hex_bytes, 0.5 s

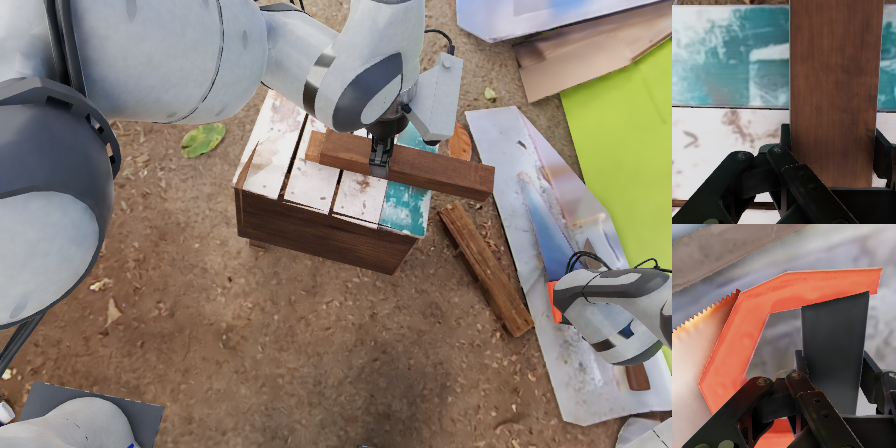R 775 980 129, 21 98 2, -16 6 -98, 40. L 213 692 358, 26 96 -11, -23 -4 -97, 55. Camera 732, 17 93 32, 98 -18 0

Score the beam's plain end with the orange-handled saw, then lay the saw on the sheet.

7FB8027FD800800800FE8800800800800800800D4B
